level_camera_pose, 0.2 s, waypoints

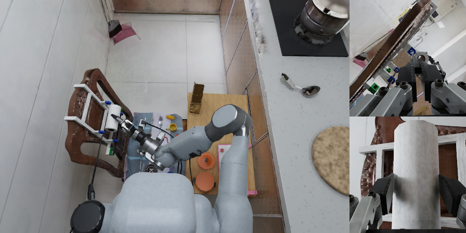R -275 937 408, -83 -8 55, -11 99 -1, 52. L -335 943 108, -12 -12 99, 57 -82 -3, 6. Camera 1420, 1 91 41, 100 -1 0
R431734352417492555489599499052 L416736277488488599557418497006

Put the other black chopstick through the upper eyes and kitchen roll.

R429735353417492555489599499011 L416736277486487598557418497000
